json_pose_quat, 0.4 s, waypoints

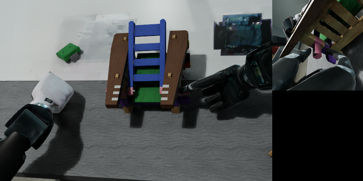R 465 -79 73, -22 96 -16, 58 0 -81, 27, tips 3 89 173, 5 139 185, -7 91 119, -28 92 121, -46 95 119. L 466 250 6, 20 45 -87, 92 -38 1, 12, tips 14 108 163, 16 147 169, 22 103 108, 41 105 108, 58 110 105. Camera -27 -184 720, 58 25 -77, 16 -97 -19
{"right": {"position": [0.465, -0.079, 0.073], "rotation": [0.637, -0.697, -0.307, -0.121], "gripper": 0.027, "thumb": [0.003, 0.089, 0.173], "index": [0.005, 0.139, 0.185], "middle": [-0.007, 0.091, 0.119], "ring": [-0.028, 0.092, 0.121], "little": [-0.046, 0.095, 0.119]}, "left": {"position": [0.466, 0.250, 0.006], "rotation": [0.137, -0.803, -0.538, -0.217], "gripper": 0.012, "thumb": [0.014, 0.108, 0.163], "index": [0.016, 0.147, 0.169], "middle": [0.022, 0.103, 0.108], "ring": [0.041, 0.105, 0.108], "little": [0.058, 0.110, 0.105]}}

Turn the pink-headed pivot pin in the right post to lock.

{"right": {"position": [0.465, -0.077, 0.074], "rotation": [0.638, -0.695, -0.309, -0.119], "gripper": 0.033}, "left": {"gripper": 0.000}}
